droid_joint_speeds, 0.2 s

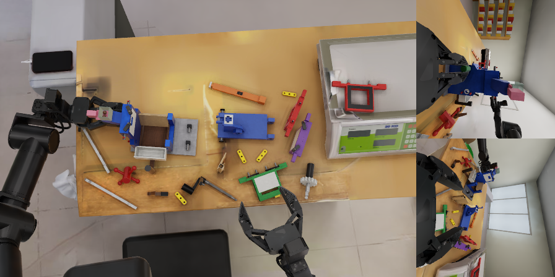R joints 81 -10 -55 -159 -50 6 26, 265 -318 167, 91 29 -29, 30 -95 -1, 103. L joints -50 24 -48 -46 48 -12 -85, 515 36 73, -12 -99 0, -99 12 5, 19. Camera 206 -187 1113, 21 -1 -98, -6 -100 0

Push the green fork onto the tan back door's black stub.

[0.00, 0.00, 0.00, 0.00, 0.00, 0.00, 0.00, 0.00, 0.01, 0.00, -0.01, -0.02, 0.00, 0.01, 0.02, 1.00]
